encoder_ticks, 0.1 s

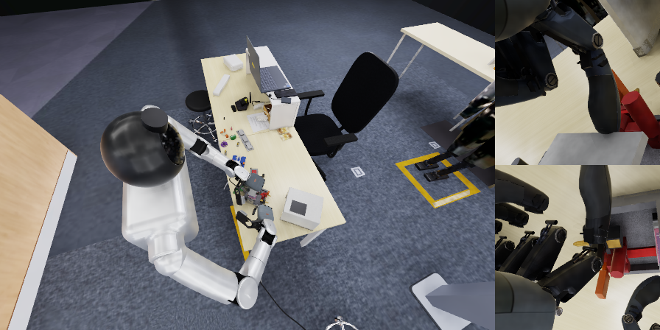R joints -42 -34 67 -82 30 26 -29, 322 -159 71, -31 13 -94, 39 92 0, 36, tips 22 90 50, 6 151 132, -22 87 78, -43 102 82, -63 120 75. L joints -36 -6 -57 -68 -60 -36 13, 374 -17 74, 9 11 -99, -76 65 0, 40, tips 20 -58 59, 15 -142 139, -18 -101 59, -38 -117 63, -56 -130 67. Camera 177 -462 1081, 19 52 -83, 94 -34 0
1568,1662,2815,1112,2392,2342,1720,36,22,90,50,6,151,132,-22,87,78,-43,102,82,-63,120,75,1643,1985,1396,1277,1368,1640,2196,40,20,-58,59,15,-142,139,-18,-101,59,-38,-117,63,-56,-130,67

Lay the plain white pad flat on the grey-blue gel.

1568,1662,2815,1112,2392,2342,1720,40,22,90,50,6,150,132,-22,86,78,-43,102,82,-63,120,75,1647,1981,1392,1291,1360,1658,2200,0,20,-58,59,15,-142,139,-18,-101,59,-38,-117,63,-56,-130,67
